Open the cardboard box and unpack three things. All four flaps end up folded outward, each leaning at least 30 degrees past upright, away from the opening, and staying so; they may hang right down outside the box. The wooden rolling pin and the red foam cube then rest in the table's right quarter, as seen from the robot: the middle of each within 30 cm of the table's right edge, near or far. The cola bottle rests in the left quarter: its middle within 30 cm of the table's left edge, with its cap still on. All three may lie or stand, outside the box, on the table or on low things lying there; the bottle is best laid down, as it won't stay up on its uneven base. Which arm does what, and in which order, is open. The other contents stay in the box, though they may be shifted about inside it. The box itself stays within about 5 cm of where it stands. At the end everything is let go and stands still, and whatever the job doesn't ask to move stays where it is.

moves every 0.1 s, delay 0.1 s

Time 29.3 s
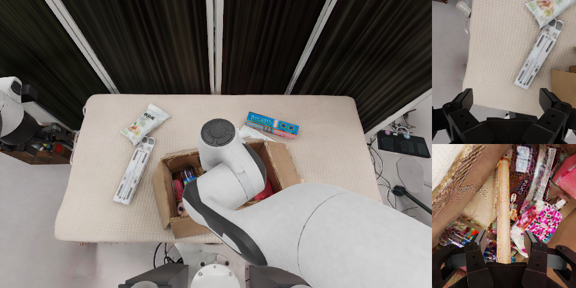C566 R498689298500600500578500437049e549555219 L390643305500600499598500519085e439551199

R499507500
R499507500
R499508500
R499506500
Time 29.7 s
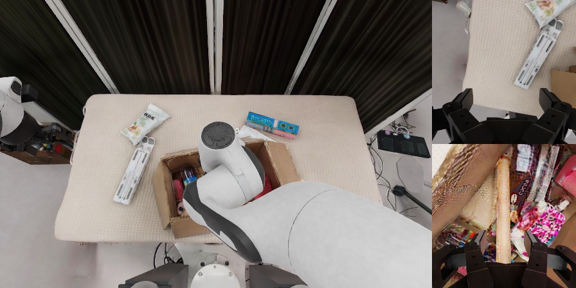C566 R497692298500600500578500437049e547556221 L390643305500600499598500519085e439551199

R499502500
hold
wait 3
R499510500
R498519500
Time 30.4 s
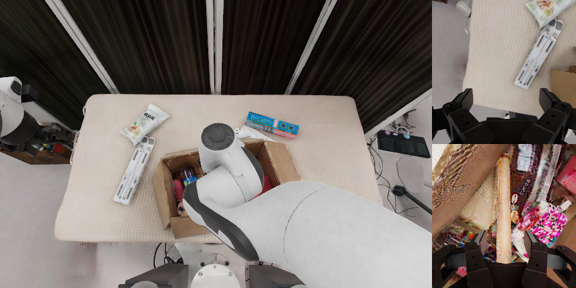C566 R497694298500600499578500437049e545557223 L390643305500600499598500519085e439551199

R498525501
R498523502
R499517502
R499516502
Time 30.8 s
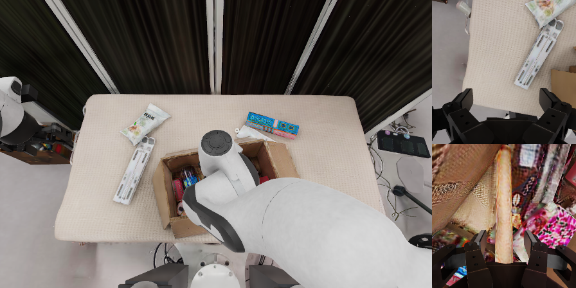C566 R497702298500600499578500437049e541559226 L390643305500600499598500519085e439551199

R499510501501499500460
R499503501501499500460
R499498500500500500460
R500499499500500500464
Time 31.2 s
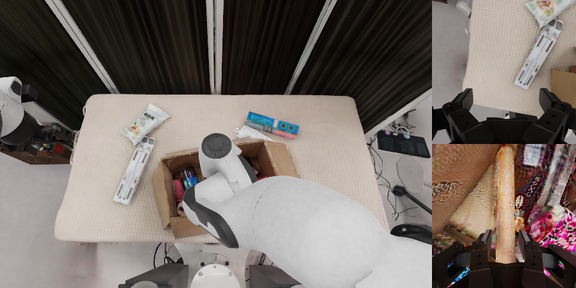C566 R497705298500600500578500438026e539561228 L390643305500600499598500519085e439551199

R501500500500500500474
R500501500500500500476
R500501500500500500476
R500501500500500500476
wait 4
R501487497
R501473495
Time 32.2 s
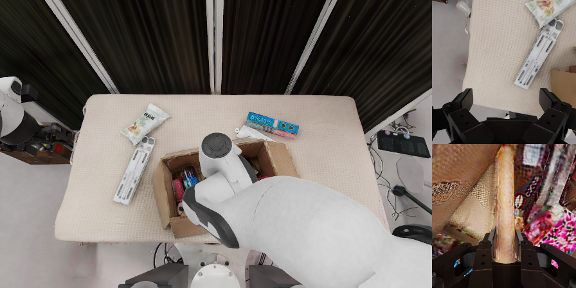C566 R497704298500600500578500438024e542559226 L390643305500600499598500519085e439551199

R502455493504500496490
R503448494508500493490
R503449494513501489490
R503450496515501488490
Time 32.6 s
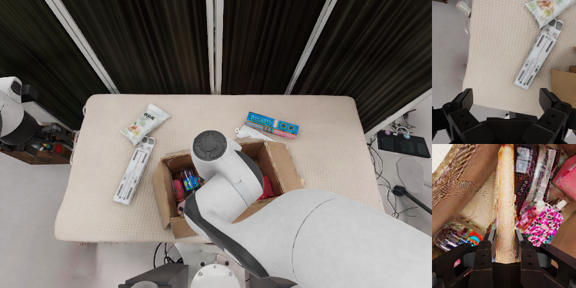C566 R497685296507599510578500438024e551554216 L390643305500600499598500519085e439551199

R504456498514500488490
R502462498512500491490
R502480500507501495490
R501493501503501498490
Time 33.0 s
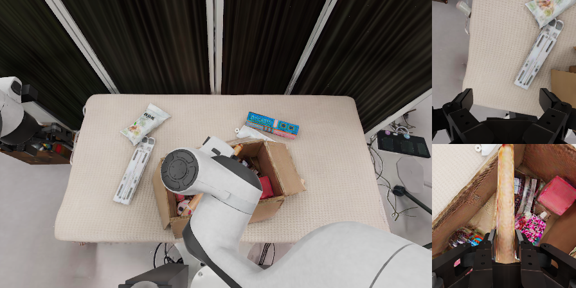C566 R497670295520595526578500438024e559552208 L390643305500600499598500519085e439551199

R502501501
hold
R500497502
R500497501
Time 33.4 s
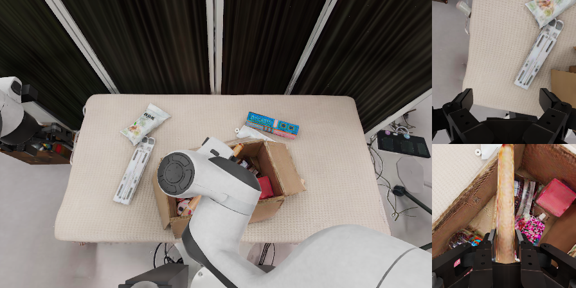C566 R498671295521594525578500438024e559552208 L390643305500600499598500519085e439551199

R501498501
R501498501
R501498501
R501498501
R500498501
R500498500
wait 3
R513499504500497500490
R525500508500493500490
R535500512500491501490 L513504498501499501487
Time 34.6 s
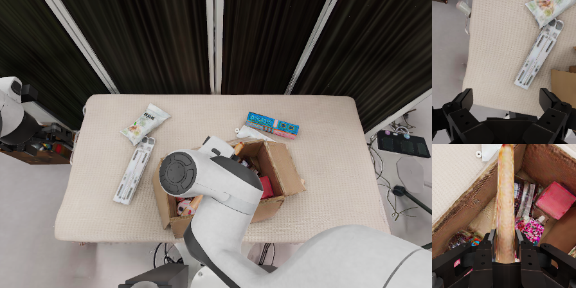C566 R502670297520594526581499441024e561552207 L390643305500600499598500519085e440551198

R533501511500490501490 L526507497501499502487
R531501510500491501490 L537509496501499504491
R531501511500491501490 L535509496501498504500
R532501511500491500490 L532509496502498504500
